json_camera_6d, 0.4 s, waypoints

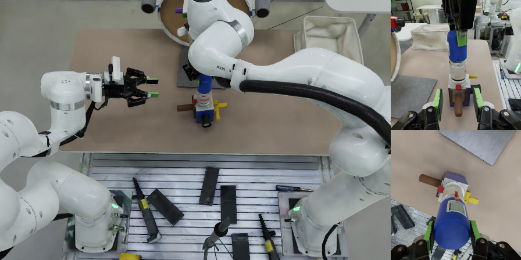R 30 -170 1083, 2 43 90, 89 -42 18, 51. L -133 -141 1099, 97 -2 25, 12 90 -41, 47. Camera 1165, -1 -42 -91
{"right": {"position": [0.030, -0.170, 1.083], "rotation": [-0.456, -0.798, 0.394, 0.890, -0.419, 0.181], "gripper": 0.051}, "left": {"position": [-0.133, -0.141, 1.099], "rotation": [0.221, -0.431, -0.875, 0.123, 0.902, -0.413], "gripper": 0.047}}

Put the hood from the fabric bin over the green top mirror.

{"right": {"position": [0.029, -0.166, 1.091], "rotation": [-0.456, -0.798, 0.394, 0.890, -0.418, 0.183], "gripper": 0.012}, "left": {"position": [-0.133, -0.141, 1.099], "rotation": [0.221, -0.431, -0.875, 0.123, 0.902, -0.413], "gripper": 0.047}}
